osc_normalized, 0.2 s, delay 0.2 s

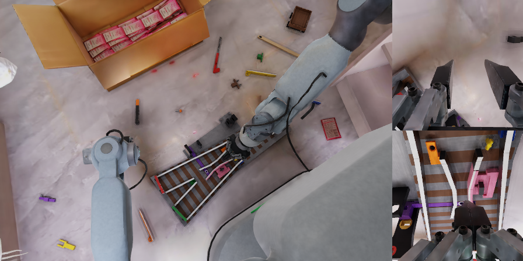R 225 31 70, -3 50 -87, -100 -6 0, 0. L 421 287 127, 22 -8 -97, 86 -46 23, 34. Camera 151 199 1089, 21 -14 -97, -55 -84 0

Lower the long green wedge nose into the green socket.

[0.000, 0.000, 0.000, 0.000, 0.000, 0.000, 1.00, 0.051, 0.129, -0.067, 0.130, 0.005, -0.172, 0.33]
